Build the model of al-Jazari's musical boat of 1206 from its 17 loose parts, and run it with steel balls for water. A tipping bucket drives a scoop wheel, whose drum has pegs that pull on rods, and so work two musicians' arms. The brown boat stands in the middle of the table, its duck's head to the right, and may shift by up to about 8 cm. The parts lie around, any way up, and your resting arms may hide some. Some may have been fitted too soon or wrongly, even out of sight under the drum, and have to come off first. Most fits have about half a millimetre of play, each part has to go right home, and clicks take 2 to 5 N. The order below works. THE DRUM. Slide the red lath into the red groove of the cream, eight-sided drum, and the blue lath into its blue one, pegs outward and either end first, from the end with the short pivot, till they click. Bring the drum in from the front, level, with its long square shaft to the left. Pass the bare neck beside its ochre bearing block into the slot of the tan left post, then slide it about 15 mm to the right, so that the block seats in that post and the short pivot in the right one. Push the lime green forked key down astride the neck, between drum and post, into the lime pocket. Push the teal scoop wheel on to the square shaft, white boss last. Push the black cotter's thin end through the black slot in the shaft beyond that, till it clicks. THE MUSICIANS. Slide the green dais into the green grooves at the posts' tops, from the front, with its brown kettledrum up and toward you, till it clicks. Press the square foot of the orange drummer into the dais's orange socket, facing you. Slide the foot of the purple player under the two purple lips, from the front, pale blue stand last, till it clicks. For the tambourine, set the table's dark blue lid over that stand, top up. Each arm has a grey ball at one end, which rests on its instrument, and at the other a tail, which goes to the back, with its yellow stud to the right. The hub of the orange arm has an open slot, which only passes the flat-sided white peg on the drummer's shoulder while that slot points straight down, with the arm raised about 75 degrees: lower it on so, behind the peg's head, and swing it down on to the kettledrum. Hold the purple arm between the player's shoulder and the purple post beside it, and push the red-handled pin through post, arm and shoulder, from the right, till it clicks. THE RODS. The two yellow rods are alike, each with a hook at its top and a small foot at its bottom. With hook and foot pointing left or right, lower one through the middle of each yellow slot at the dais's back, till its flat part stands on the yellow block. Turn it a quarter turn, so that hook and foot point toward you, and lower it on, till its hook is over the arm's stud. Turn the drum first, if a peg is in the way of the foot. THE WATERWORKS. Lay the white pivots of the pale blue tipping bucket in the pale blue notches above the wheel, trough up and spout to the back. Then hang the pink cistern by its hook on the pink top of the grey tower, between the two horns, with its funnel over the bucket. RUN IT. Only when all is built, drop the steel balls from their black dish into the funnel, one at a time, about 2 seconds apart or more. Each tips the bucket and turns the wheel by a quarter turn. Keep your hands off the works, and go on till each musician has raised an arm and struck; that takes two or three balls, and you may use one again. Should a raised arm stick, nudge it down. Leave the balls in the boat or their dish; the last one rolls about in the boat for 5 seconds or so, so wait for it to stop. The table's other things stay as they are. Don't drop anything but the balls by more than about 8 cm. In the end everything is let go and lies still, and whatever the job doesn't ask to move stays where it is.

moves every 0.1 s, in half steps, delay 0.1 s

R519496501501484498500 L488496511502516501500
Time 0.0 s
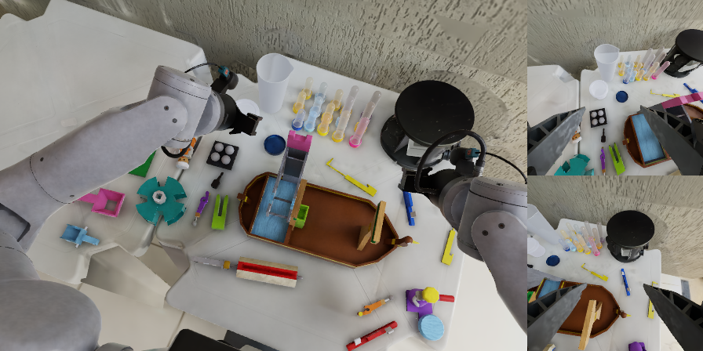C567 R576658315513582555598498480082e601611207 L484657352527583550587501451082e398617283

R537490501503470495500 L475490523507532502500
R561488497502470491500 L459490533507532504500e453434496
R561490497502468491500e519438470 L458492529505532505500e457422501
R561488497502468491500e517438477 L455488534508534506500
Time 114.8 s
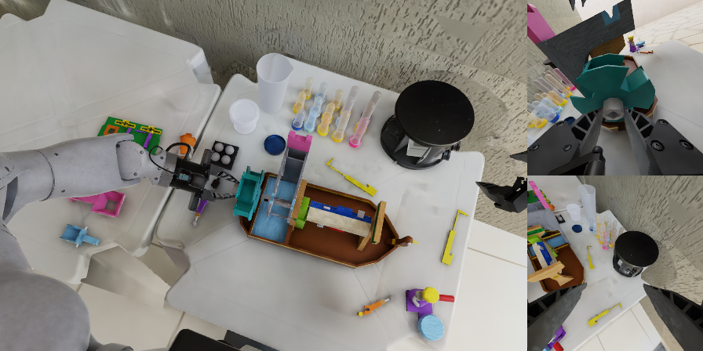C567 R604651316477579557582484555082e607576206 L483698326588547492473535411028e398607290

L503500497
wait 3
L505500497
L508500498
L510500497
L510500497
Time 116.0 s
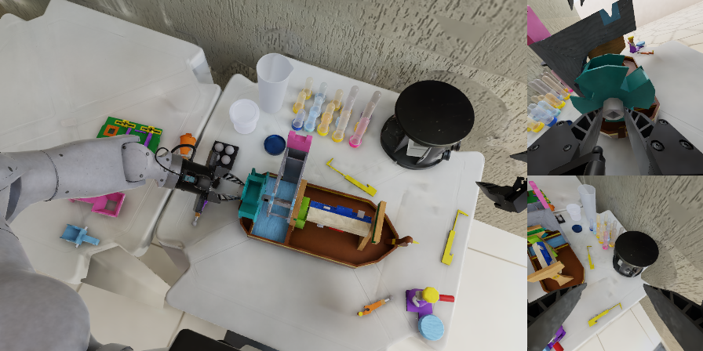C567 R604651316477579557582484555082e607576206 L486698325588547491472535411028e399607291

L508500498
L510500497
L511500495
L511500495
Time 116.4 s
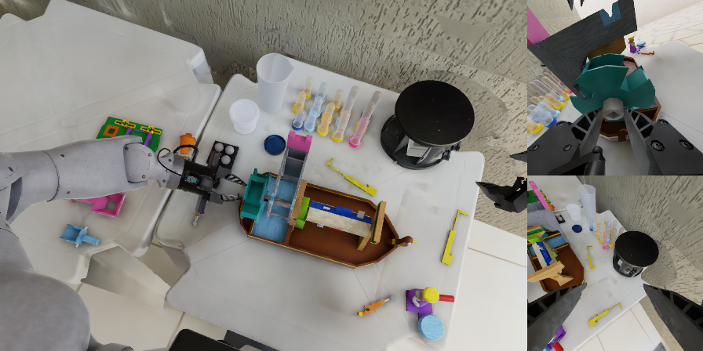C567 R604651316477579557582484555082e607576206 L487698324588547492472535411028e399607291

L511498495
L510498497
L512500497
L510500497
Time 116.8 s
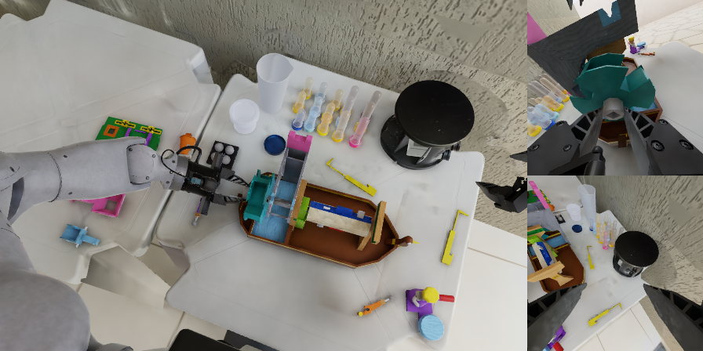C567 R604651316477579557582484555082e607576206 L489698324588547491472535411028e399608291

L508500498
L510500497
L512500497
L510500497
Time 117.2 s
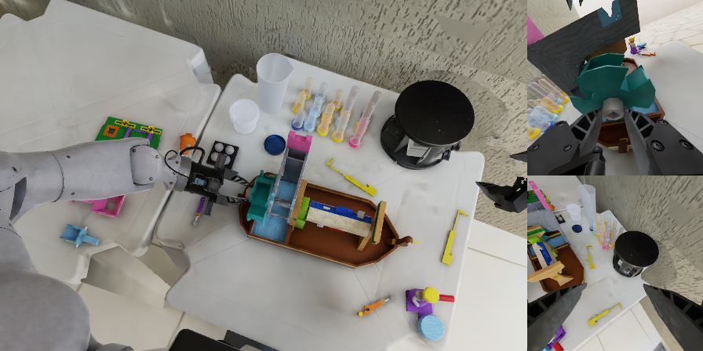C567 R604651316477579557582484555082e607576206 L491698323588547491472535411028e400608291

L508500498
L510500497
L511500495
L509498496e497506495
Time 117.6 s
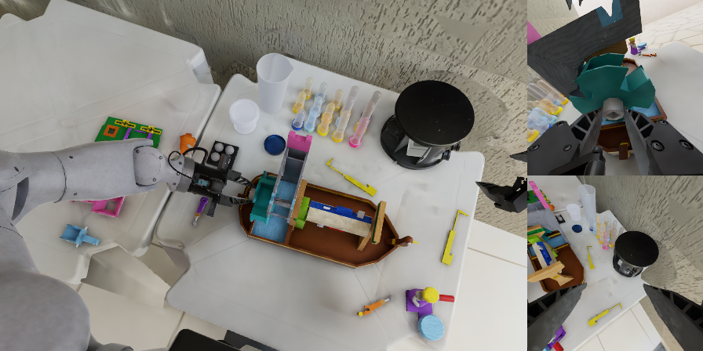C567 R604651316477579557582484555082e607576206 L493698323588547491473535411028e400608291

L508500498
L510500497
L511500495
L511500495
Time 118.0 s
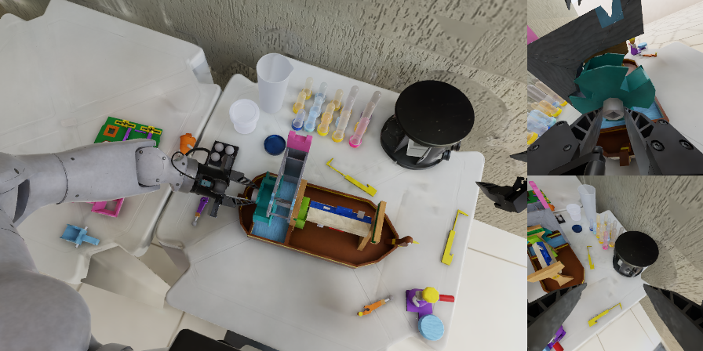C567 R604651316477579557582484555082e607576206 L494698322588547491472535411028e400609291

L510500497
L511500495
L513500495
L511500495
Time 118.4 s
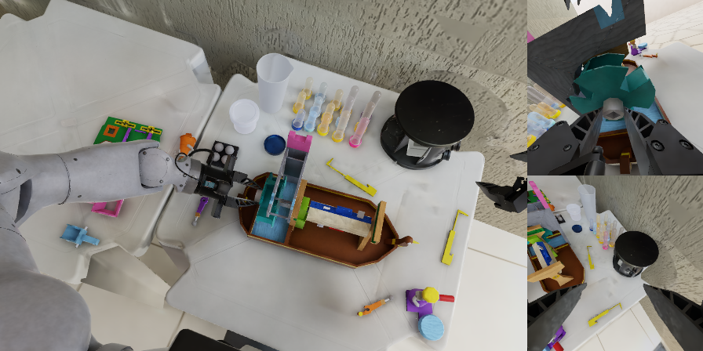C567 R604651316477579557582484555082e607576206 L496698322588547491472535411028e401610291

L512500497
L512500497
L513500495
L512500497
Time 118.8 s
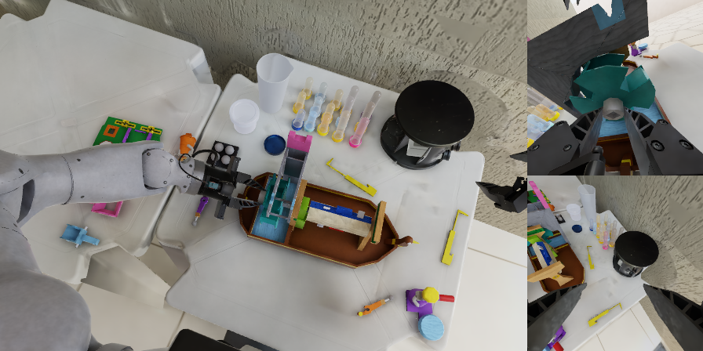C567 R604651316477579557582484555082e607576206 L498698321588547491472535411028e401610291

L510500497
L512500497
L500500500
L500500500
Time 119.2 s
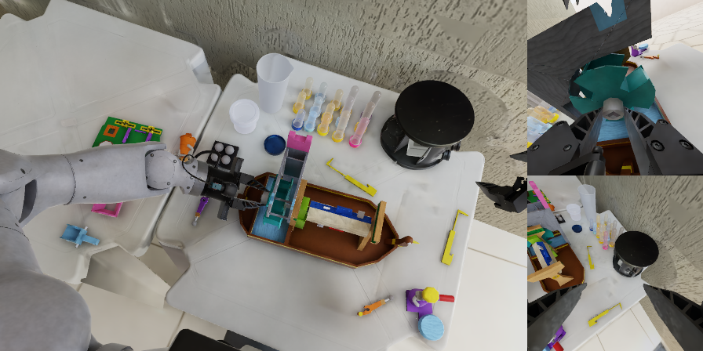C567 R604651316477579557582484555082e607576206 L500698320588547491472535411028e402610292

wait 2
L494500502
L490500503
L490500503
L492500502
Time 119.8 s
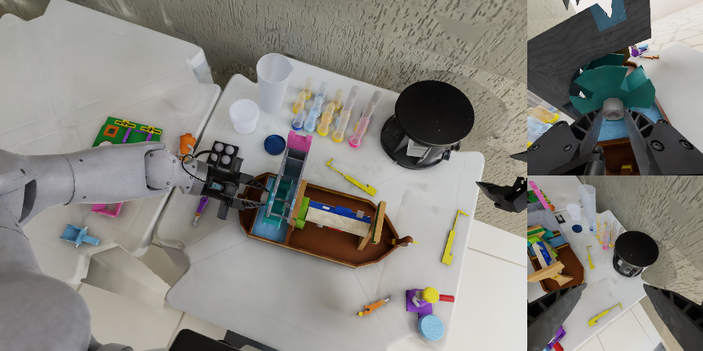C567 R604651316477579557582484555082e607576206 L499698320588547491472535411028e402610292

L494500502
L496500501
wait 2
L496500501504498499490
L497500503510498499490
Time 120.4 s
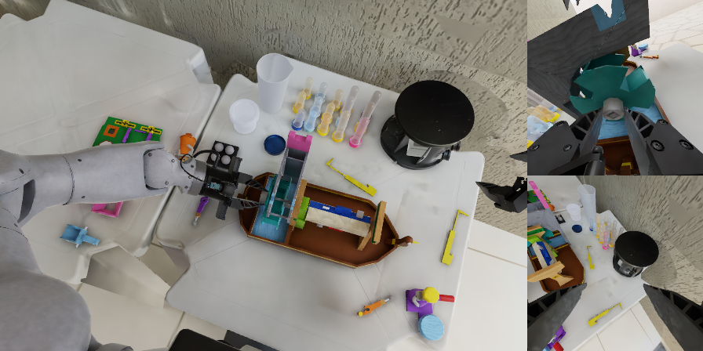C567 R604651316477579557582484555082e607576206 L499698321588547491472535411028e401610291

L498502501506498500490
hold
hold
hold
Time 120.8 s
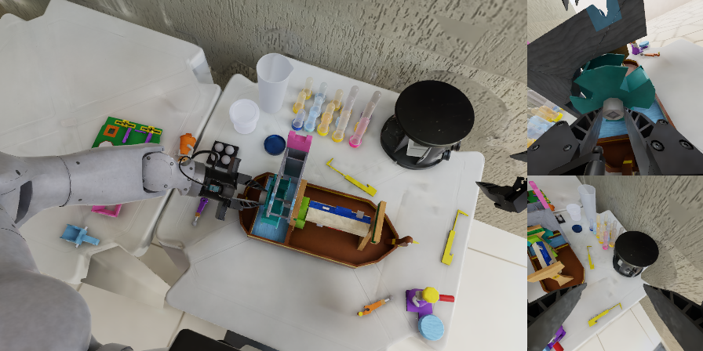C567 R604651316477579557582484555082e607576206 L498698321588547494473539412028e401610291

L502500499
L506500498
L508500498
L510500497
L514500496
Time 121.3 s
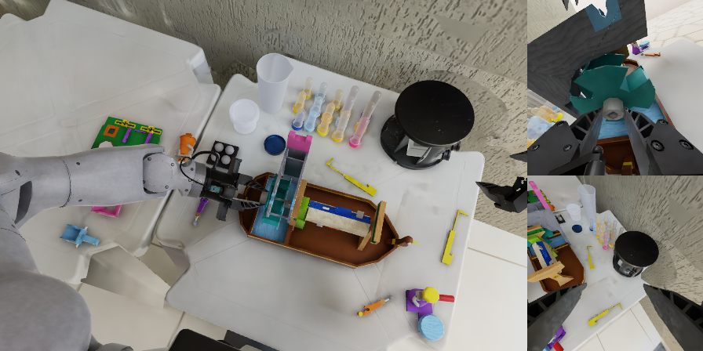C567 R604651316477579557582484555082e607576206 L499698321588547494473539412028e401610291

L514500496
L512500497
L512500497
L514500496
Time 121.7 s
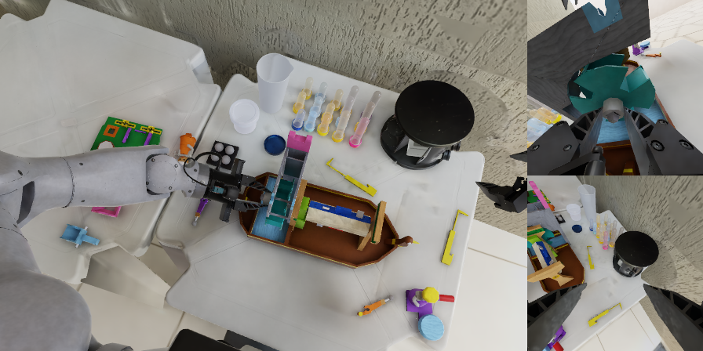C567 R604651316477579557582484555082e607576206 L501698320588547494473539412028e401610291

L512500497
L510500497
L509498496
L507498496
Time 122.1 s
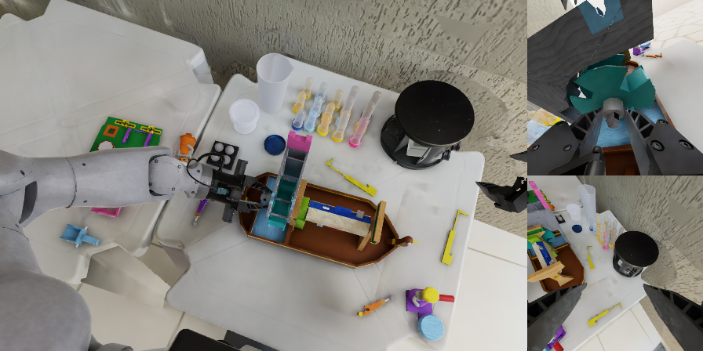C567 R604651316477579557582484555082e607576206 L502698320588547494473539412028e402610291

L506498498
hold
hold
hold
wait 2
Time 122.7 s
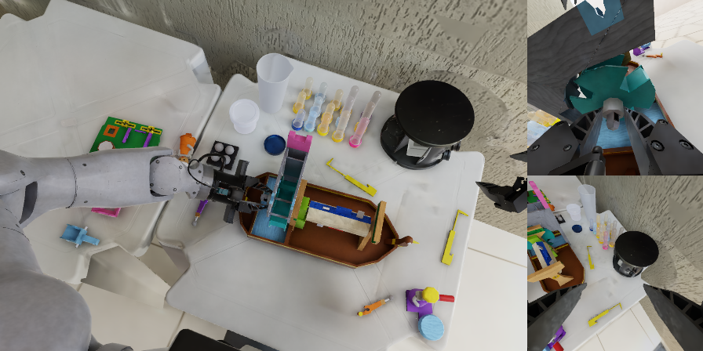C567 R604651316477579557582484555082e607576206 L503698319588547494474539412028e402611291

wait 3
L500500500499502498514
L498500501500500500509
L482492503500500500506
L464482503
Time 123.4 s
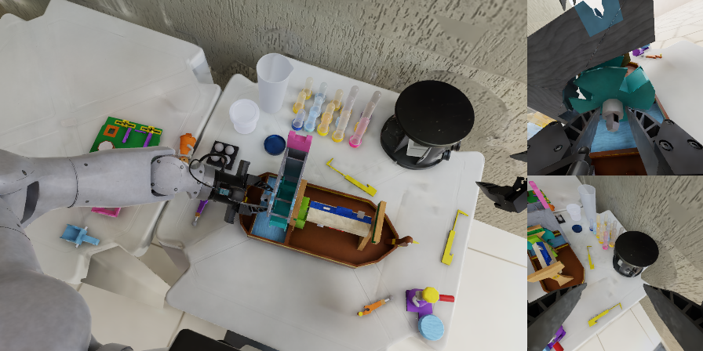C567 R604651316477579557582484555082e607576206 L503698319588547494473539412037e402611292

L453480508
L454478506
L446478514498496509500
L433478521494496516500
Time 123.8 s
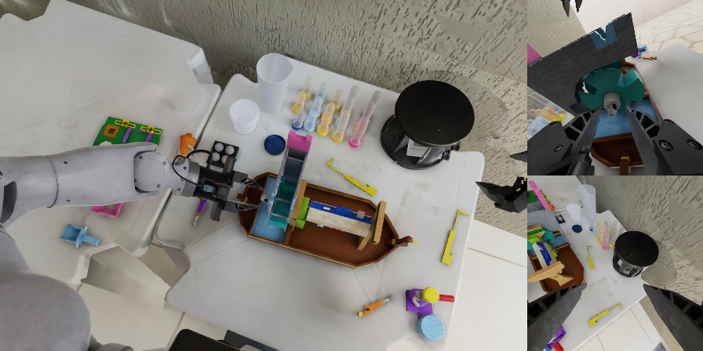C567 R604651316477579557582484555082e607576206 L495694319587548493472538412036e397606289

L452482521497496511500
L451488527499496513522
L441492528496498517522
L430490541496496517512
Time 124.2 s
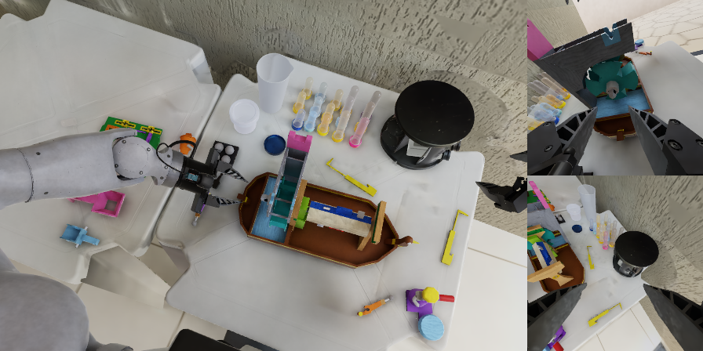C567 R604651316477579557582484555082e607576206 L484691323582557492470532410051e392600287

L456492530499496511500
L454498531501496512500
L442500532498496517500
L429498543499494519500
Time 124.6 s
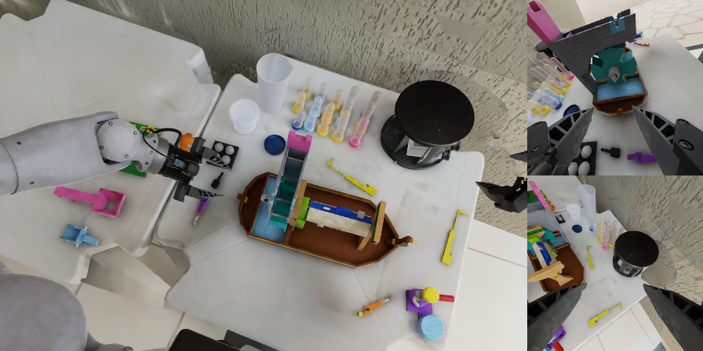C567 R604651316477579557582484555082e607576206 L474690328576565492468527409057e390597286

L454496531501496510500
L454500529501496512500
L440506530499496519500
L430506541499494521500
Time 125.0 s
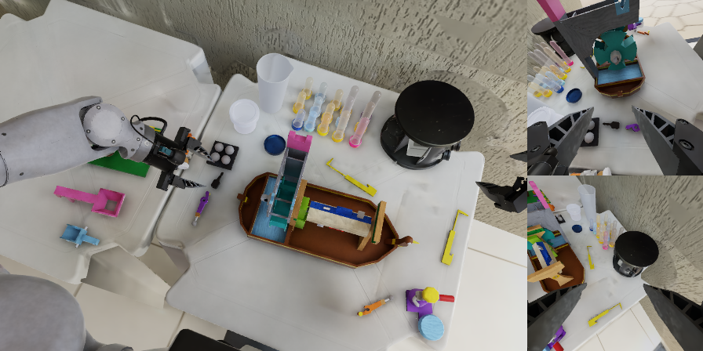C567 R604651316477579557582484555082e607576206 L464690334568573493467523408057e389595285

L456502528499496513500
L455504526500496515500
L439510528499496519500
L431510537501496520500
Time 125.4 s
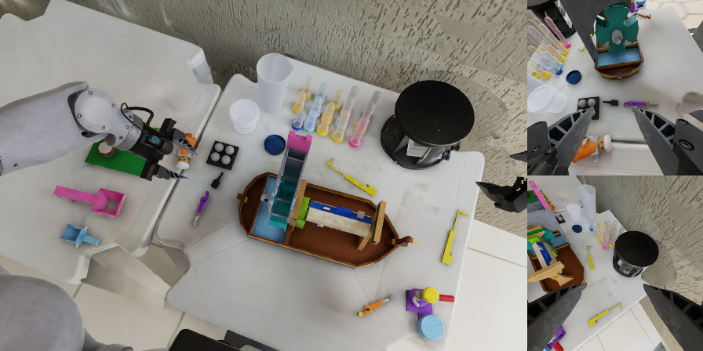C567 R604651316477579557582484555082e607576206 L454691339561579494467518407057e389594286

L457506524502496514500
L458508521500496515500
L440514524499496521500
L428514531500496523500
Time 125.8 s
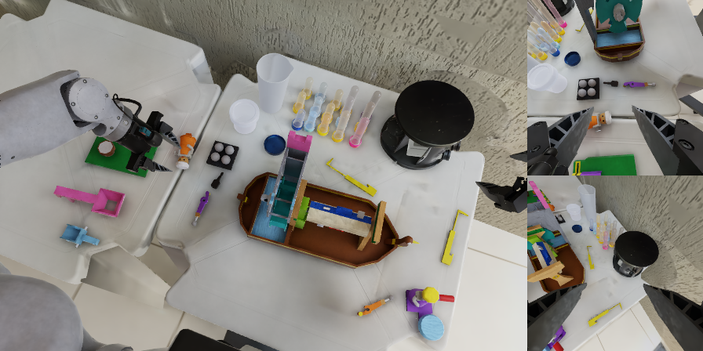C567 R604651316477579557582484555082e607576206 L444693344551586495467514407057e390593287

L455508518500498515500
L455510518500496515500
L439514520499496521500
L426516525500494525500
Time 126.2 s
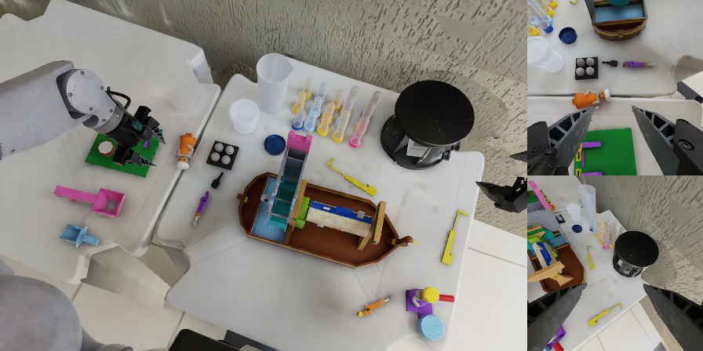C567 R604651316477579557582484555082e607576206 L431695349537593496467509406057e391594288

L456510515500496515500
L456508514500496515500
L437510519501496520500
L426510523502494524500
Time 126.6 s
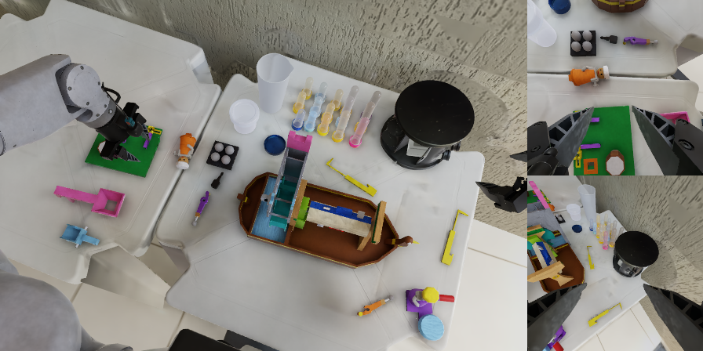C567 R604651316477579557582484555082e607576206 L422697352526596497469505405057e393594290

L452508513500496515500
L454504512499498513500
L437506519501496518500
L433504520501496520500
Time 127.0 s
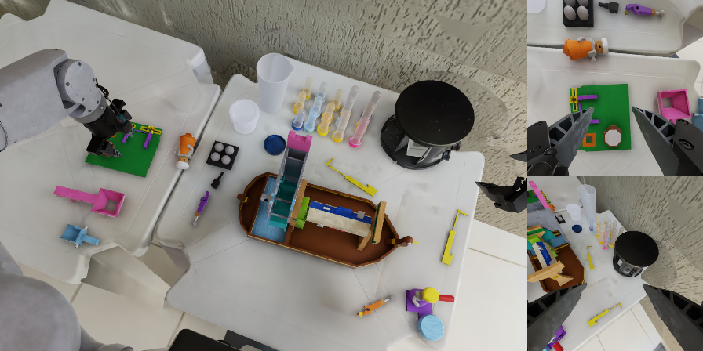C567 R604651316477579557582484555082e607576206 L411699356514599498470502404057e394594291

L454504512500496515500
L461506510500496508500
L463508510502498508500
L463510508502498508500
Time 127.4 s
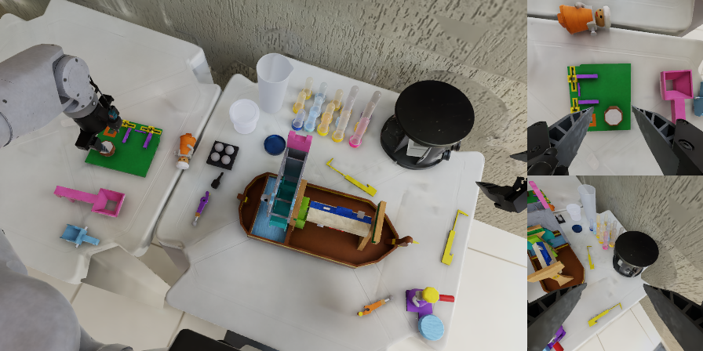C567 R604651316477579557582484555082e607576206 L401699360504600499473500404057e397595293

L472510503500498506500
L476510502
L480508501499500504500
L481508499
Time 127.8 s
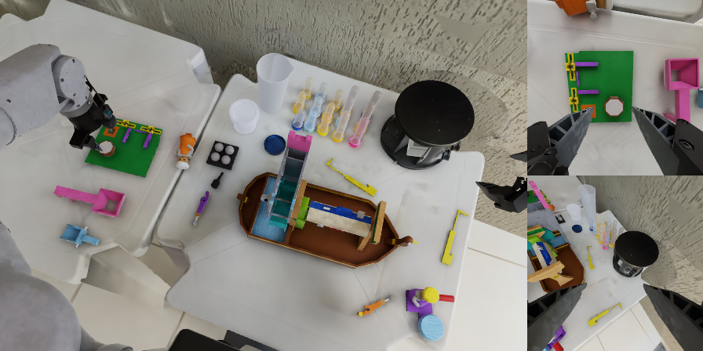C567 R604651316477579557582484555082e607576206 L396701362499600500474500403057e399597295

L484506500
L484506500501500504500
L484506500
L485506498
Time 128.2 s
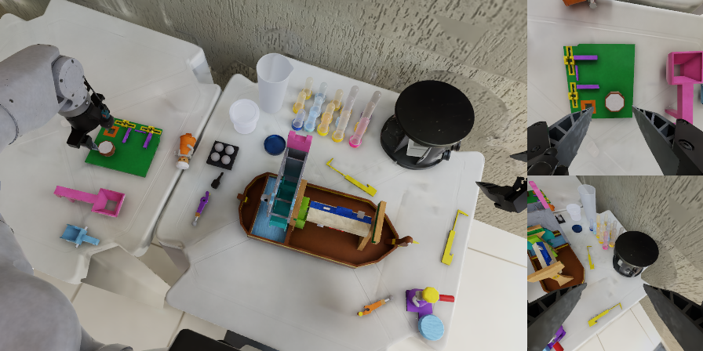C567 R604651316477579557582484555082e607576206 L393701363498600501474501403057e399597295

L487504497
L493504496
L495504495
L495504495
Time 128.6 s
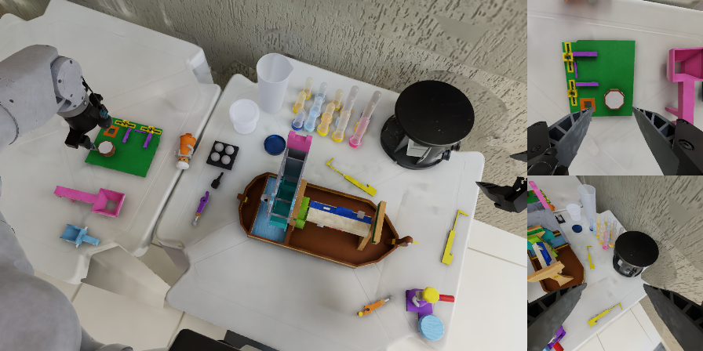C567 R604651316477579557582484555082e607576206 L392702363497600501474500403057e400598295

L495504497
L495502497
L497502497
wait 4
L498518501
L498532501
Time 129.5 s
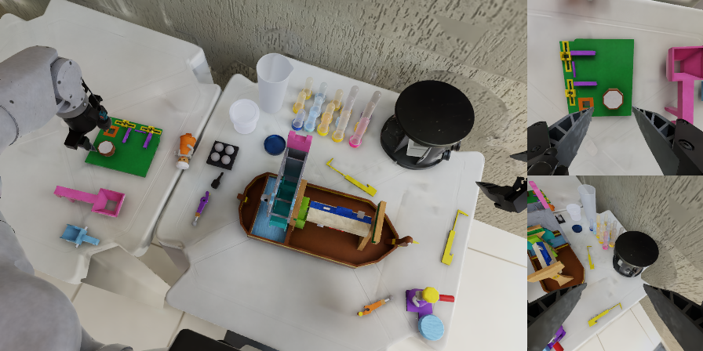C567 R604651316477579557582484555082e607576206 L391703363497600501474500403057e400598295

L501534498501498502500
L502520499
L500518500
L501518502
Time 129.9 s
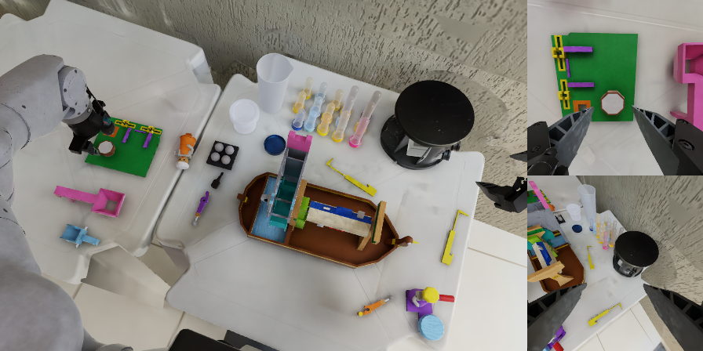C567 R604651316477579557582484555082e607576206 L391707362496600501475500403057e402601296

L502518499
L502510499
L502508499
L502510501
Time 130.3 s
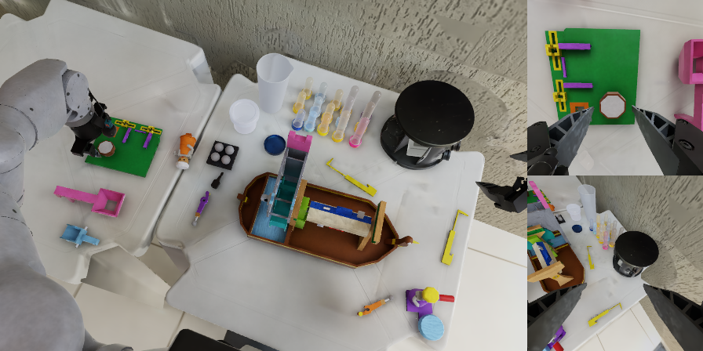C567 R604651316477579557582484555082e607576206 L391710362496600501475500403057e405604297

L502512501
L502512501
L502512501
L502506501500500500460
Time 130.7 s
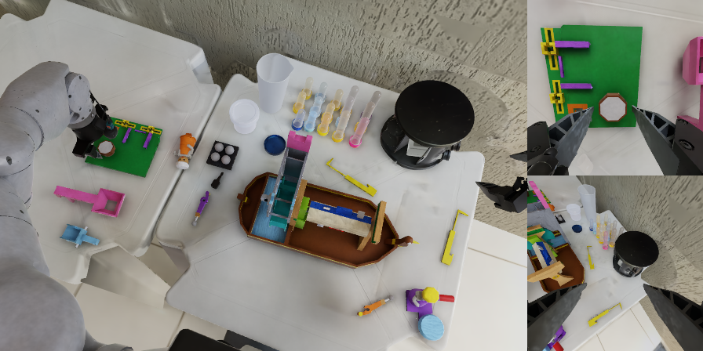C567 R604651316477579557582484555082e607576206 L391712362496600502475501403057e406605298

L502502499500500500460
L502500501500500500460
L502500501500500500462
L502500501500500500462
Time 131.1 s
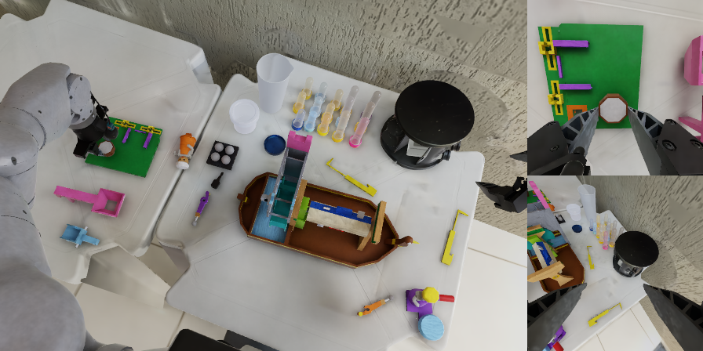C567 R604651316477579557582484555082e607577206 L391713362496600501475500403040e407606298

L502500501500500500461
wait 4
R482522488502488506500 L502486499
R463542479501478512500 L502474499
R463556470497480511500 L499466504
R463556470499480511462 L498460501500498500490
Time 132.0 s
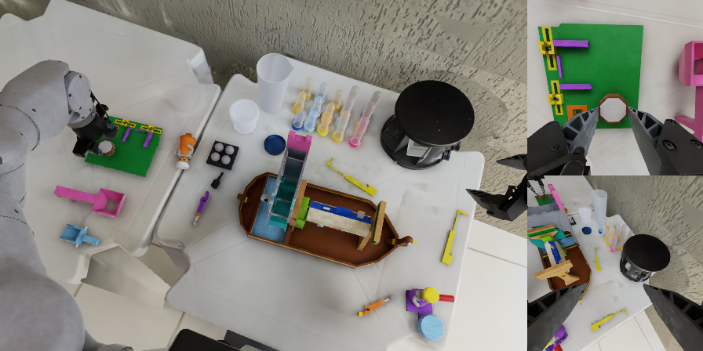C567 R600654314468577556577487562082e607577207 L392711362496600501475500403040e405604297

R460556467499478513462 L503456497499498498490
R462560464499478513476 L503452495499496498490
R462556466499478513494 L513448480497496497490
R462556466499480513500 L524446467495498495490
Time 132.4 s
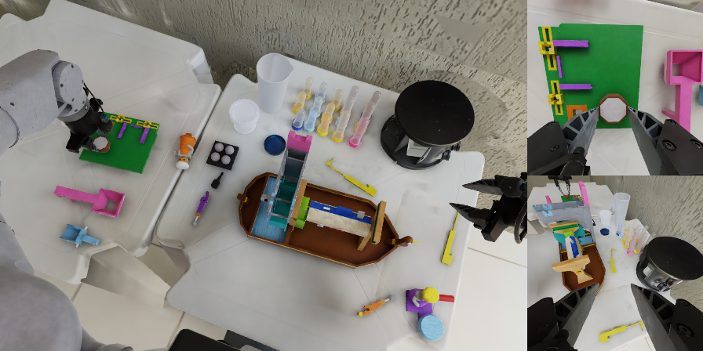C567 R590665308451572549566493575045e607580210 L392702360497600499477498403040e398597294

R463556468501480512500 L527444462495498495490
R476540477500488508500 L517462479
R476538479498488509500 L521466476499500496490
R466540480501482512500 L529460461497500497490
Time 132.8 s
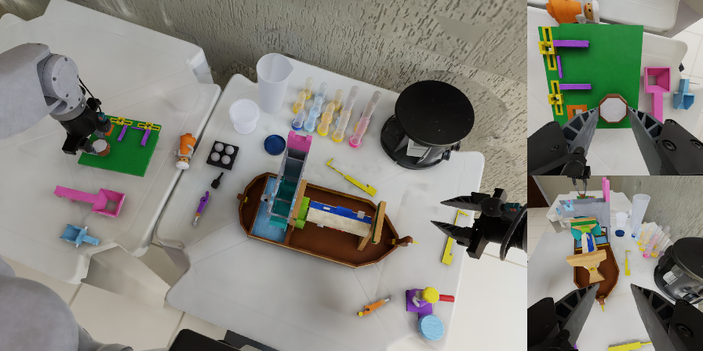C567 R584674302440567543556497583045e607584215 L397694353500600495478495403040e391591289

R460552475502480514500 L534452456495500495490
R473538482500486508500 L522468474
R472536489500486508500 L525470475499500496490
R463534493505482511500 L531464461497500497490
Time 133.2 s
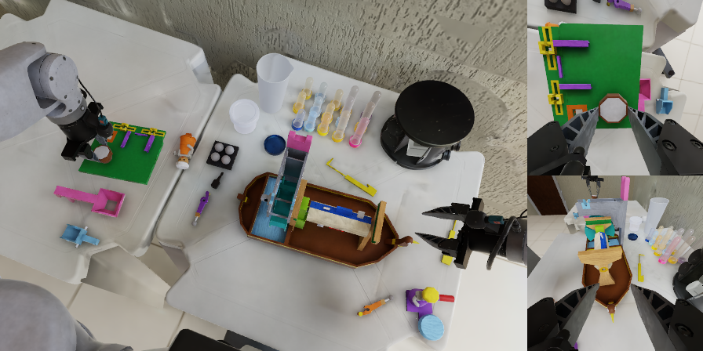C567 R577681299430561537546499589045e605589221 L402687344502600491478492403040e386588283

R458544488503482512500 L538456455495502495490
R471530491500488508500 L524470473
R475524498502490508500 L526472475498502499490
R472520505504488509500 L535466460495502497490
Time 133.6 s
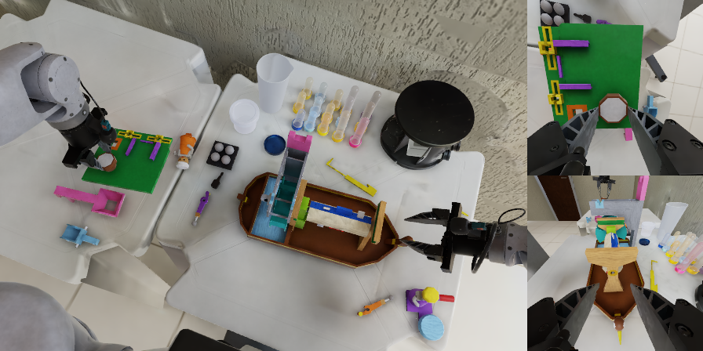C567 R571687297423556531537500593045e603595228 L407682337504599488477489403040e383585278

R468526504503486510500 L542462454495504495490
R478518504502492506500 L526474473
R481518505 L528474472497502497490
R479516507 L537468459495502497490
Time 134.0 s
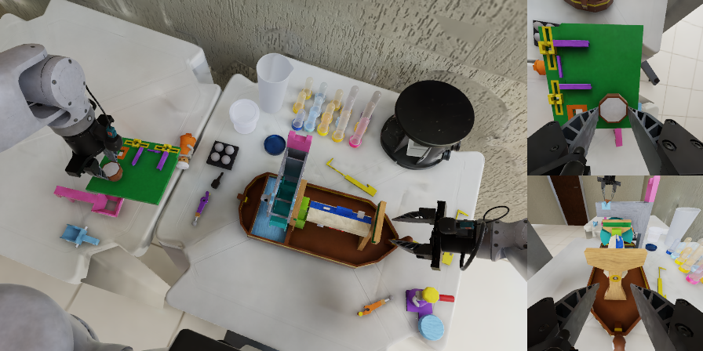C567 R565691298417550526530500595045e599601233 L414675328505598483475485404040e381584274

R473516507 L544466454495504497490
R480510503e497514497 L530476472
R480512501e497516497 L530476474497502497490
R479514506 L539472461495502495490
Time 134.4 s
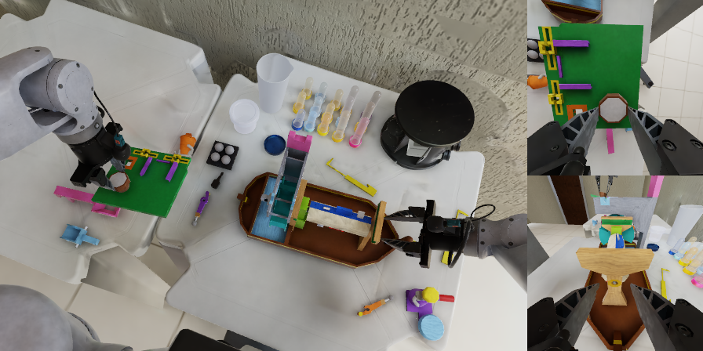C567 R561693300418550526530499596045e598603234 L421670320506598480473482405040e379583271

R474518505 L548468454495504495490
R481510505 L530478472
R492504500 L530480474497504497490
L540476463495504497490
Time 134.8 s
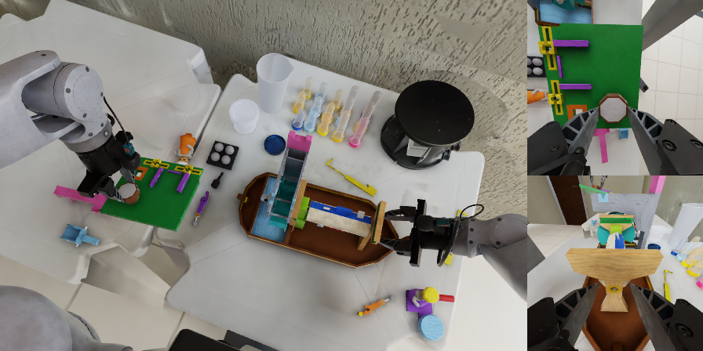C567 R558695301417550526530500595045e597605235 L429666312508597476471479407040e378583269

L551472456495506497490
L534480473
L536482472497504497490
L546480461495504495490
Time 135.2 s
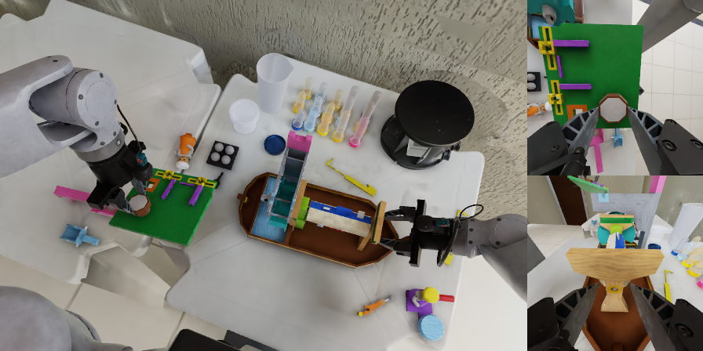C567 R558695301417550526530500595045e597605235 L436662305509596472468477408040e378582269

L554476455493506496490
L534484473
L537486474498506499490
L549484465495506497490
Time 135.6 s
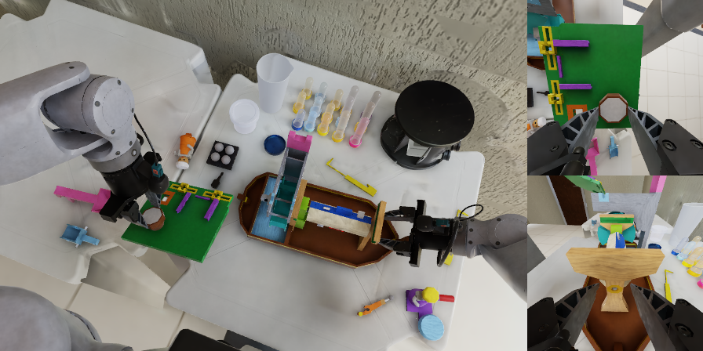C567 R558695301417550526530500595045e597605235 L445659297510594468465473410040e379583272

L559482456495508495490
L537488474
L539492475498504499490
L552492468497504497490
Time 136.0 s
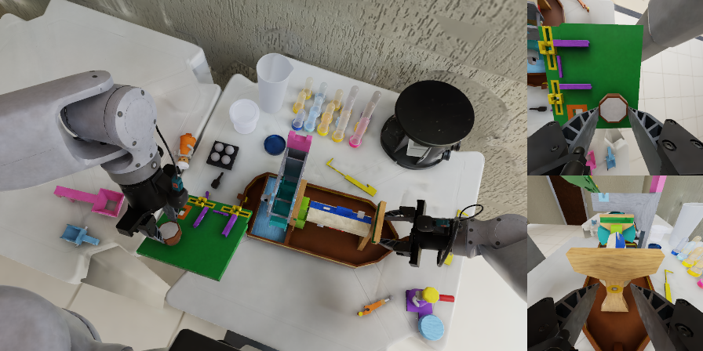C567 R558695301417550526530500595045e597605235 L454656289510593464462470413040e382583276

L562490459495508495490
L539494473498506499490
L539498475498506499490
L554500467498504499490
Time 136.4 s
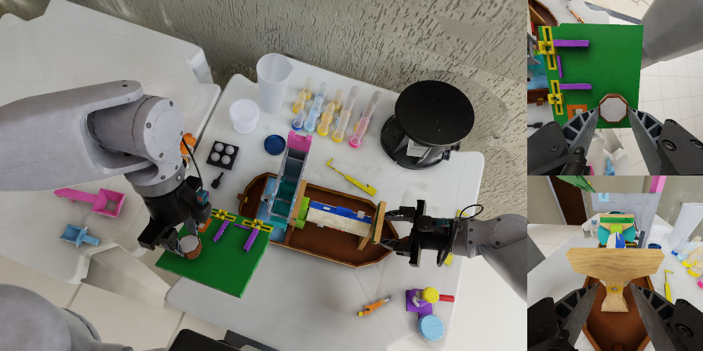C567 R558695301417550526530500595045e597605235 L464655283511591461459468415040e386585282

L562500461495506497490
Re500508492 L540500473497506497490
Re500508492 L542504477499506498490
L556510471
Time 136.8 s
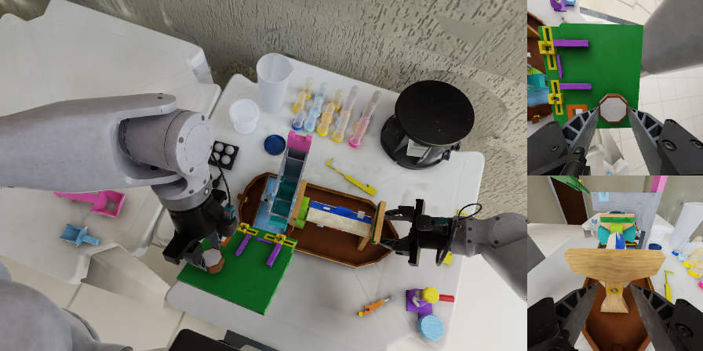C567 R557695301417550525529500596045e597606235 L472655277511590459456467416040e391586289

L565512464498506499490e560508555
L542506477498506499490e543498536
L538512486
L553520482502502501490
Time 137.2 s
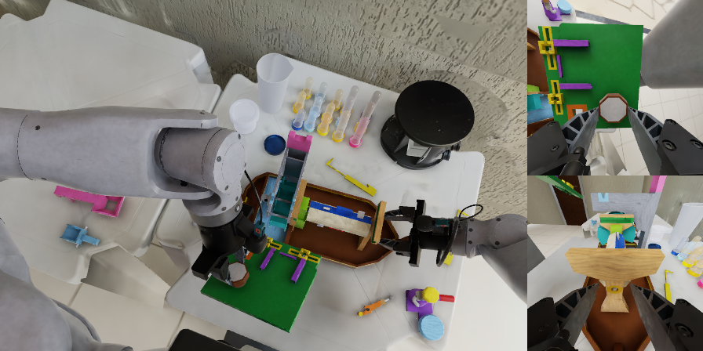C567 R558695301417550526530500595045e597606234 L483657272511590457453467418040e400588298

L563524471
L536518489504504501490
L535522493509502502490
L551532491509500504490e584472536
